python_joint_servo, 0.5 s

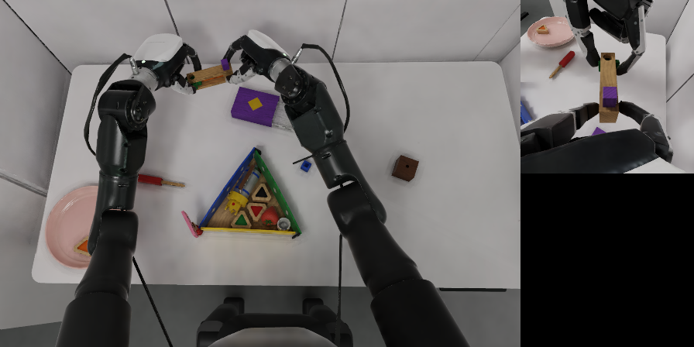R joints -58 2 9 44 -29 22 28, 614 80 165, -17 75 -64, 97 23 1, 21, tips -11 132 169, -8 176 167, -14 119 104, -35 126 109, -55 129 107. L joints -47 19 -7 13 56 9 -55, 599 152 167, 2 -31 -95, 97 -23 10, 30, tips 3 124 174, 1 177 171, 10 120 106, 31 124 110, 49 127 105. Camera 150 -7 849, 32 2 -95, -2 -100 -3
right.servo_j([-1.019, 0.043, 0.162, 0.768, -0.499, 0.386, 0.490])
right.gripper.move(0.021)
right.move_thumb(-0.011, 0.132, 0.169)
right.move_index(-0.008, 0.176, 0.167)
right.move_middle(-0.014, 0.119, 0.104)
right.move_ring(-0.035, 0.126, 0.109)
right.move_little(-0.055, 0.129, 0.107)
left.servo_j([-0.815, 0.326, -0.130, 0.226, 0.984, 0.166, -0.964])
left.gripper.move(0.030)
left.move_thumb(0.003, 0.124, 0.174)
left.move_index(0.001, 0.177, 0.171)
left.move_middle(0.010, 0.120, 0.106)
left.move_ring(0.031, 0.124, 0.110)
left.move_little(0.049, 0.127, 0.105)

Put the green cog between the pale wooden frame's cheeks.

right.servo_j([-1.019, 0.043, 0.162, 0.767, -0.499, 0.386, 0.492])
right.gripper.move(0.000)
right.move_thumb(-0.011, 0.131, 0.169)
left.servo_j([-0.807, 0.319, -0.129, 0.209, 0.990, 0.170, -0.973])
left.gripper.move(0.000)
left.move_thumb(0.003, 0.124, 0.175)
left.move_index(0.001, 0.176, 0.171)
